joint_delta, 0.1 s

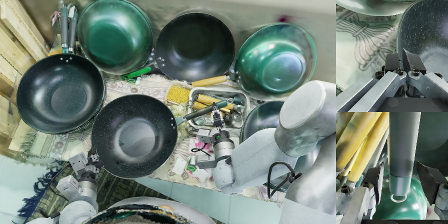R joints -134 -82 43 118 72 -38 75, 527 -115 117, 91 17 -38, 28 41 87, 41. L joints 105 -37 -10 -137 -55 -22 -60, 303 306 79, 80 26 -54, 47 -84 29, 6. Camera 131 -7 939, 39 7 -92, 19 -98 0

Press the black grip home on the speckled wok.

R508480511509488507470501 L500500500500500500500494
